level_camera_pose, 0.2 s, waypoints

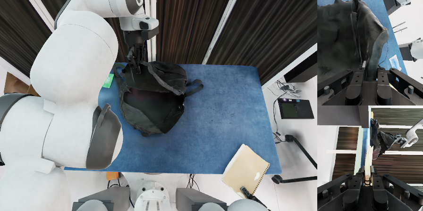R 394 825 -79, -57 2 82, -2 -100 2, 10. L -67 593 392, 7 85 -53, -39 -47 -80, 11. Camera 834, 2 93 36, 100 -2 0
R598706230443502582498400502010 L483648348507585447461453420011

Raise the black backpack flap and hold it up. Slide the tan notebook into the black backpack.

R598701231442502582498400502000 L483648348507585447461454420000
